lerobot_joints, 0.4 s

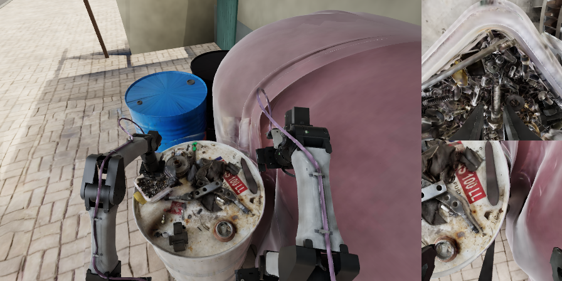R joints -13 74 89 -79 -7 -12, 272 -289 298, 44 3 -90, 2 -100 -2, 90. L joints -12 128 100 -62 1 -10, 417 161 46, 0 -1 -100, -4 -100 1, 16. Camera -128 -63 834, 70 -4 -72, -7 -100 -2
{"right_j1.pos": -12.6, "right_j2.pos": 74.4, "right_j3.pos": 89.4, "right_j4.pos": -79.4, "right_j5.pos": -7.0, "right_j6.pos": -11.7, "right_grip.pos": 100, "left_j1.pos": -11.9, "left_j2.pos": 127.6, "left_j3.pos": 99.9, "left_j4.pos": -62.1, "left_j5.pos": 0.6, "left_j6.pos": -9.7, "left_grip.pos": 18}

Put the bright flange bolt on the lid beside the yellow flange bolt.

{"right_j1.pos": -12.6, "right_j2.pos": 74.4, "right_j3.pos": 89.4, "right_j4.pos": -79.4, "right_j5.pos": -7.0, "right_j6.pos": -11.7, "right_grip.pos": 100, "left_j1.pos": -12.0, "left_j2.pos": 129.6, "left_j3.pos": 100.6, "left_j4.pos": -62.9, "left_j5.pos": 0.4, "left_j6.pos": -9.7, "left_grip.pos": 16}
